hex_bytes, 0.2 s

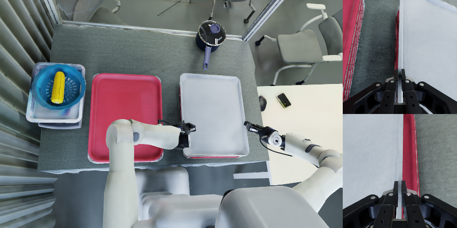R 605 1025 285, -31 76 57, 94 34 4, 8. L 260 1029 272, 25 77 59, 94 -34 4, 8. Camera 1140, 19 94 29, 98 -19 0

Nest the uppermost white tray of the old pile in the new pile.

7CB8608588018027FFFFF7AD7FF86E7FE802804FFF
